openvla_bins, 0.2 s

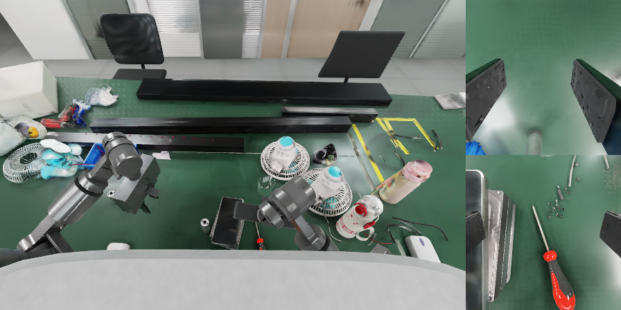R 96 202 741, 6 26 96, 98 15 -11, 94. L -293 171 789, -1 64 77, -26 74 -62, 51. Base. Head 0 52. Camera 835, 1 -63 -77

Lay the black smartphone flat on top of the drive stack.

162 126 128 129 129 128 255 128 128 128 128 128 128 140 128 128 128 128 128
